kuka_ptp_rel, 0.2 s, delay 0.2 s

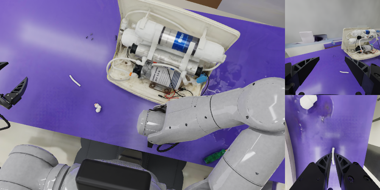R joints 23 -72 -49 -135 -71 -41 23, 189 -59 16, 1 0 -100, -100 1 -1, 7. L joints 123 -78 -165 -124 -23 30 -82, 254 405 226, 88 -39 -28, -41 -91 -3, 90. Camera 150 -32 945, 16 4 -99, 21 -98 0

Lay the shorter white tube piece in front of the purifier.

R: PTP_REL {A1 1.05, A2 -0.82, A3 -0.53, A4 -0.12, A5 0.38, A6 1.00, A7 -0.47}
R: GRIP(0.0)
